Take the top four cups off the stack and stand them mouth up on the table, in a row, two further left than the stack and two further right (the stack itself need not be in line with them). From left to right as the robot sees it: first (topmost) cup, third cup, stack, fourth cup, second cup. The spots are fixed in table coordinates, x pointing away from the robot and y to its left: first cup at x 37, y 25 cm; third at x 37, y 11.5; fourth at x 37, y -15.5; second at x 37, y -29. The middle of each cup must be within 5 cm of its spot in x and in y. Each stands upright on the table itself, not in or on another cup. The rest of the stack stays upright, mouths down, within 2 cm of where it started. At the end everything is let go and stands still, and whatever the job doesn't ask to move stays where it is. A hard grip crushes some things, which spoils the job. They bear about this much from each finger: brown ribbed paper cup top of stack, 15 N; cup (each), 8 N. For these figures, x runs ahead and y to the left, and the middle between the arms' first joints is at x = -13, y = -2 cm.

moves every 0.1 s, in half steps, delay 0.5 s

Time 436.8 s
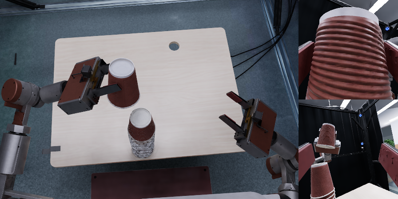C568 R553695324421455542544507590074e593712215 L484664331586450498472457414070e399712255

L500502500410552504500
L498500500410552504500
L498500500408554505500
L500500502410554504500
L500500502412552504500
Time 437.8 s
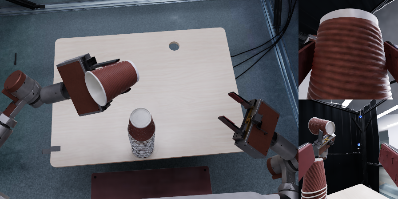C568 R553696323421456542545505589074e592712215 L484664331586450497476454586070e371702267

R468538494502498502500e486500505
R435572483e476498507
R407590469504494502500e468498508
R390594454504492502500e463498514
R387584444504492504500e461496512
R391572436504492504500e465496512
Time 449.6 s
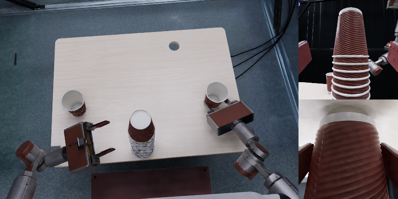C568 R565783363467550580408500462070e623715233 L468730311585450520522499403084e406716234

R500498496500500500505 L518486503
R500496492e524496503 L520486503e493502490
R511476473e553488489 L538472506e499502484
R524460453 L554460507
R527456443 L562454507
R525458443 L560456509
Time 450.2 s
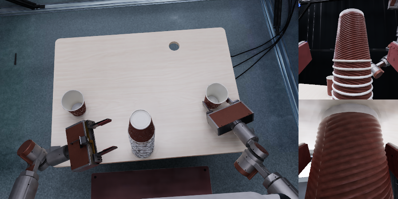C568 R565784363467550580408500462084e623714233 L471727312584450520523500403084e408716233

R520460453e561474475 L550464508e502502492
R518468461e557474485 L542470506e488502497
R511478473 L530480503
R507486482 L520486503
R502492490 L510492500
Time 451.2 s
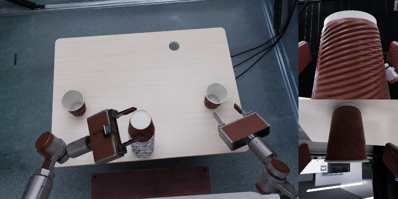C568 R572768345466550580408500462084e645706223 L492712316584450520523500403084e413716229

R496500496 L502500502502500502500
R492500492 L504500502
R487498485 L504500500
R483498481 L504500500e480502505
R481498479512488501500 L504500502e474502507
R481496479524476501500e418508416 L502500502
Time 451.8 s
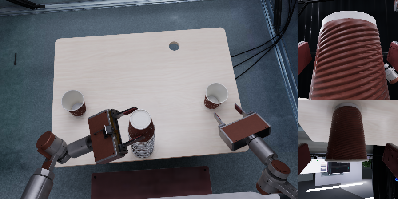C568 R572768345466550580408500462084e645706222 L492712316584450520523499403084e411716229

R481496477526474501500e370512409 L502500502
R481496475526478505500 L504500502
R487500477526478499500
R477494477528476503500 Le480500505
R477496479530478503500 L500500500500498500483e476500507
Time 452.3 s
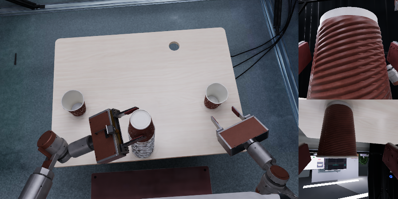C568 R568768340459543580412506452084e636707214 L493712316585451520523500403084e409716230

R481494481530480503500 L500502500500500500483
R481494481530480503500 L502500500500500500493
R483494481532482504500
R481492481532482504500 L500488500
R481496481532484504500 L500476500
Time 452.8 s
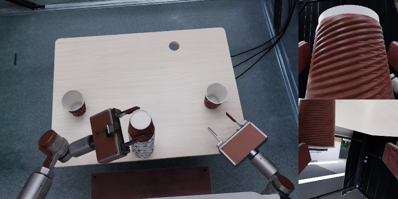C568 R564767334442524578424518438084e616709204 L494711316585451520523500403079e407716230

R459470472534484504500 L500438498e471500487
R436446459534484506500 L502404498e463500482
R428440452534486506500 L500392498
R426440454534486506500 L500394496
R424442456534488508500 L517416529
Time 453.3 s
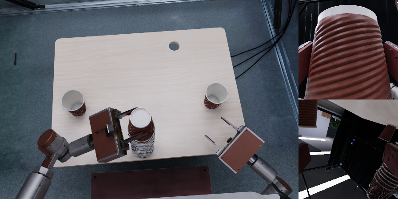C568 R559766328427497569436538433084e612712213 L494709317585451520524500403070e404716230

R424444460534490508500 L535440562
R422442464536490508500 L542440576488508495500
R420438464536490510500 L544438582472516493500
R419438468536492510500 L544438584470520493500
R417438470536492510500 L544436582470520493500
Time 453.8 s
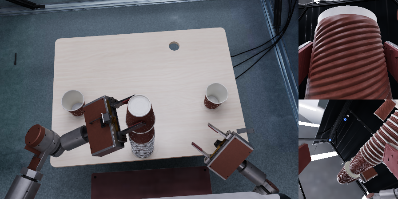C568 R540750316420473554442556441084e605714218 L495684319585451521524500403070e400716231

R453466484552514493500 L524462545445534487500
R490492498571540474500 L506490508419548482500
R502500502576548470500 L500504498411552482500
R500500500576546470500 L500502500411552480500
R498500500574546470500 L500502500411552480500
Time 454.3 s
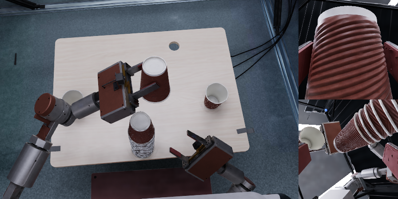C568 R519735306419452534441569458084e596715223 L506668341585451520510477403070e400714252

R500500500576546470500 L500502500411552480500
R500498500576546472500 L500504500411552482500
R500498500576546472500 L502504500411554482500
R498500500576548470500e502500498 L500504500450530490500e492494510
R500500500574548470500 L500502500492504500500e511510487
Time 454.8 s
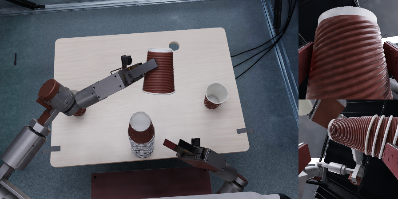C568 R517733306419451532464585540084e592715225 L507666343584450520460417460070e392709265

R500500500574546470500 L502504498
R500500502576546470500 L500504500
R500500500541524484500 L500504500
R500500500506504498500 L502504498
hold
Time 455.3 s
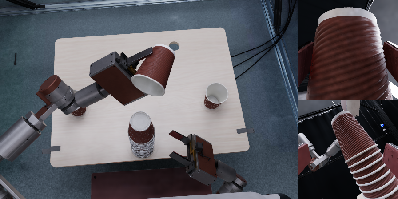C568 R517733306420450532516534593084e590715225 L507666342585451520447419524070e385705271

hold
hold
hold
L500506510494498500500e504504494
L498524536482492499500e515512483
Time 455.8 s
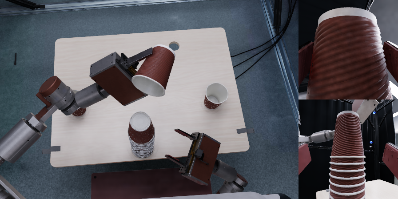C568 R517734306419450532537500593084e590715225 L507666343585451520447419524070e386706269

L495554566468482498500e526520467
L483586591452474498500e537526450
L469618605438468497500e547530436
L453652608428462494500e556530425
L435688595422458490500e562528417
L419714566419454488500e564522413
L409732527417452488500e563516411
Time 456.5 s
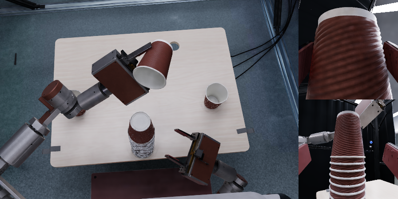C568 R517734306419450532537500593084e590715225 L506677356581457541443426536070e391709262

L402742491419452486500e565510411
L406732455425454486500e560502419
L414710428434456489500e556498425
L430670418444462489500e543496440
L448626425460472496500e534494456
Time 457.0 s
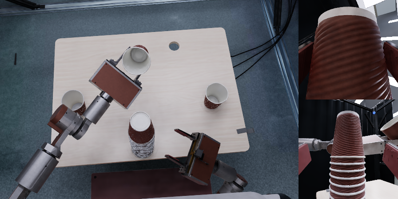C568 R517734306419450532537500593084e590715225 L486729377551501586419467548070e406715243

L472572451476484497500e519496473
L491526482492494500500e508498490
L498504498
hold
hold
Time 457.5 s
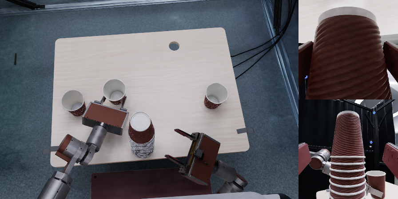C568 R517734306419450532537500593084e590715225 L465780360520547586403498524070e418716226

hold
R496498502 L500506500
R494494502 L502512500
R490492503 L500508500500500500515
R486490505 L500500500500500500515
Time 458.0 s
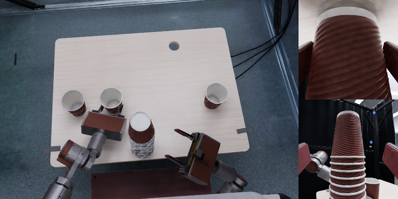C568 R517734306419450532537500593084e590715225 L463783357518551584402499521070e420715223

R482486509 L498496496500500500505
R480486509 L498494492e480504497
R461472516 L494476470e463504472
R445460523 L487458447
R439454525 L487456435
R441456525 L487456437
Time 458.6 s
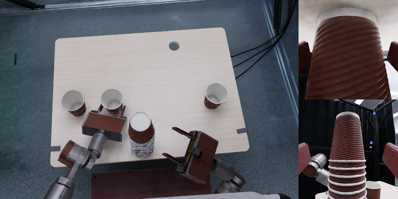C568 R514731307420450532537500593084e588714225 L464784358518550585402499521084e420715221

R447462521 L489460445
R457468516 L490470453
R469476512 L494478466e475496473
R482484509e504502504 L495486478e477498487
R490492503e510504502 L497494490
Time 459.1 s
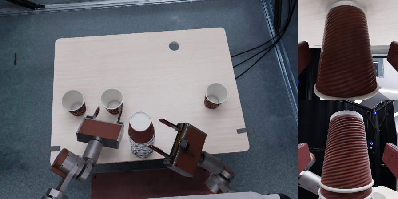C568 R501722313420450533537500593084e582713225 L461773346518550585402499521084e412715212

R496498498
hold
hold
hold
R500498502
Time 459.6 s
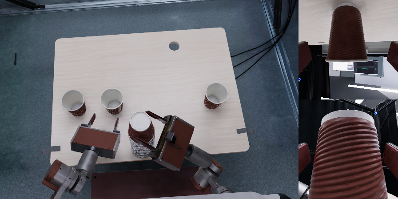C568 R493716315420450532537500593084e578712226 L459768338518550585402499521084e407714204

R500496504
R498498504
R498498504
R498498502500500498484
R500500500500500498484e514504501
R500500500500500500494e512504501
hold
R500488500
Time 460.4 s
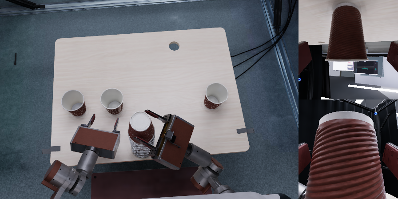C568 R493715316420450532537500593084e578713226 L459768338518550585402499521084e407714204

R500478500
R500440500
R500406498
R498396498
R498392498e529502477
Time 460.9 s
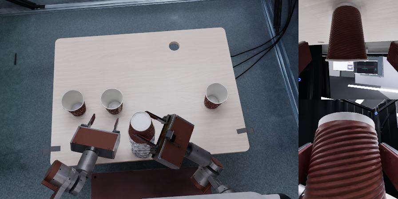C568 R492714317419450532537499593070e580713225 L459768338518550585402499521084e407714204

R525412515e548510500
R555434531
R570440544486492505500
R576438548473484511500
R545466526447466521500
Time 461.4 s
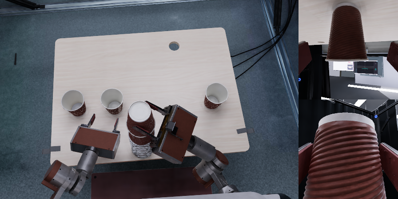C568 R492690317419451532537499593070e583713220 L459768338518550585402499521084e407714204

R510492504422450532500
R498500498416448534500
R498500496416448534500
R500500498416448534500
R498502498416448534500
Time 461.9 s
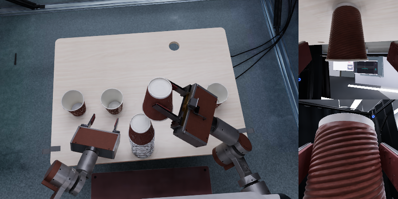C568 R508675327419451532522526594070e596715225 L459768338518550585402499521084e407714204

R498500498416446534500
R498500498414446534500
R500502498414448534500e521500511
R500502498414448534500e512500505
R498502498416448534500
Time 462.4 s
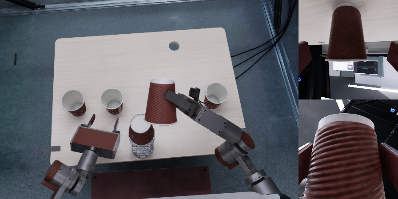C568 R508676327419451533464585539070e606716230 L459768338518550585402499521084e407714204

R496502496416448534500
R498502498453470520500
R500502498490494503500e494500496
Re490500492
R498504498
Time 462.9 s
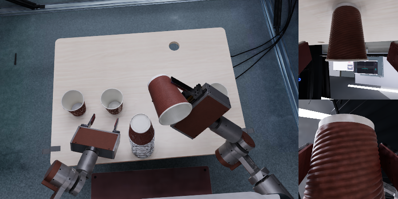C568 R508676327420450533441560446070e613716233 L459768338518550585402499521084e407714204

R498504498
R498502496
hold
hold
R496510506498500498500e498500502
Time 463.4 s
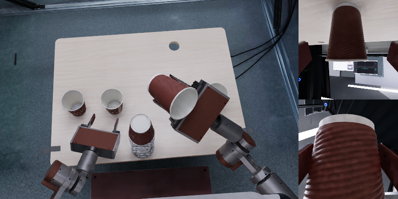C568 R508675328420451533444543429070e615716235 L459768338518550585402499521084e407714204

R489534523488502493500e492502502
R480568543477506489500e486502499
R473600559465508482500e480502499
R474630571455512480500e474502499
R484654579451520478500e468502498
R496672580447524477500e464502498
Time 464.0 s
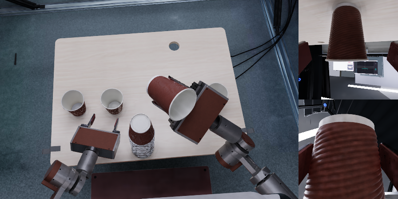C568 R507679329419454535445541427070e614716235 L459768338518550585402499521084e407714204

R510682575445530477500e462502498
R527684563445536479500e462500498
R543678552449540481500e460500496
R558668539453544482500e460500496
R567648525461544484500e462498496
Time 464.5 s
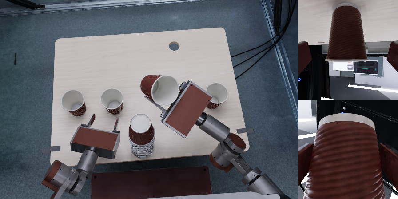C568 R502716348420490559440518422070e608717235 L459768338518550585402499521084e407714204

R570624511471542487500e460498494
R566602505477542489500e464498496
R558576499482536491500e470498499
R550556495488528493500e476498497
R536538494492520496500e482498497
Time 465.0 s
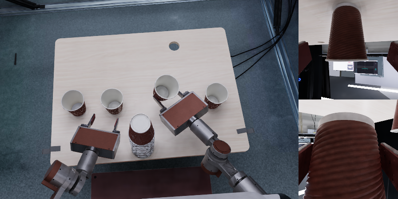C568 R516763361450534579415499447070e598717235 L459768338518550585402499521084e407714204

R522522495496512496500e490498500
R506506498e496500500
hold
hold
hold
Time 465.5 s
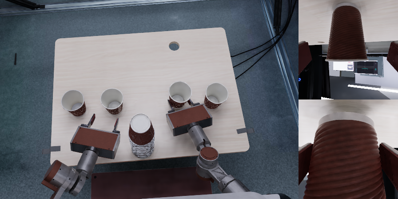C568 R531782362478550584403500475070e591716234 L459768338518550585402499521084e407714203

hold
R500506500
R500512500
R502506500500500500514
R500500500500500500514
R500498496500500500505
R502494492
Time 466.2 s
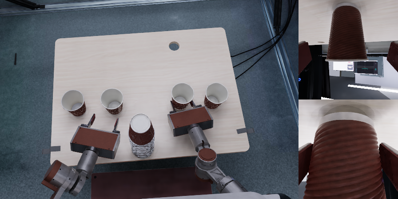C568 R532784361481550584402499478070e590716234 L459768338518550585402499521084e407714203

R505480478
R508472462
R513462447
R515452435
R515450433
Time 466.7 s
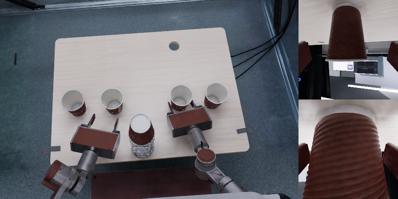C568 R531783361480550584403500477084e591716232 L459768338518550585402499521084e407714203

R515456435
R510476462
R503496488
hold
hold
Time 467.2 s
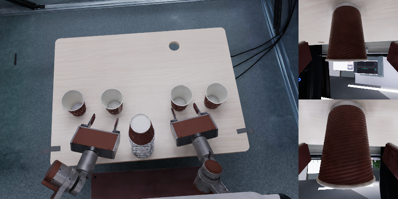C568 R534772347480550585403500477084e591714218 L459768338518550585402499521084e407714203

hold
hold
hold
hold
hold
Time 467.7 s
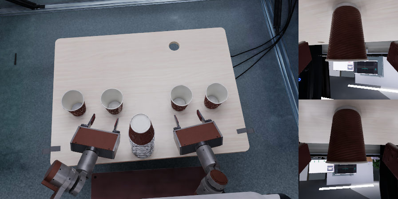C568 R535769342480550584403499477084e593712210 L459768338518550585402499521084e407714203

hold
hold
hold
hold
hold
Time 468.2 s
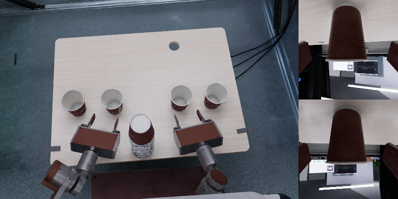C568 R535769342480550584403499478084e593712210 L459768338518550585402499521084e407714203

hold
hold
hold
hold
hold
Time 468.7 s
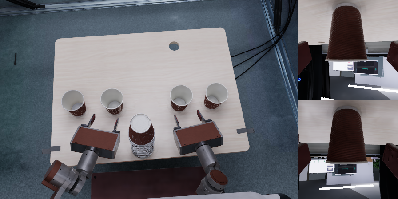C568 R535769342480550584403499478084e594712210 L459768338518550585402499521084e407714203

done
